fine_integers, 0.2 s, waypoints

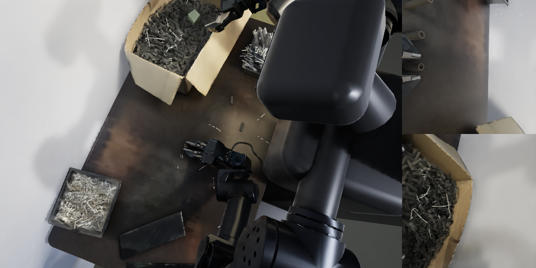R 354 -334 267, 78 20 -59, 27 -96 2, 107. L 269 35 21, 91 0 -41, 1 -100 1, 22. Camera 162 197 953, 9 -23 -97, -93 -36 0
35414,-33369,26681,-26847,-3823,-13746,10660,26947,3484,2129,26373,127,17029,2179

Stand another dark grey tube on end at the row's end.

35414,-33369,26681,-26847,-3823,-13746,10660,26934,3492,2078,26394,60,17065,2680
